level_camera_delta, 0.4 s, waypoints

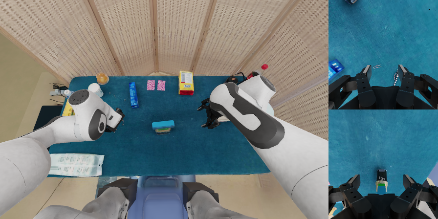R 201 646 213, -40 91 -5, 12 0 -99, 83. L -259 715 197, 8 100 -1, -49 3 -87, 51. Camera 853, 1 93 37, 100 -1 0

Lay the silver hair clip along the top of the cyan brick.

R500500500 L425541502503525508494
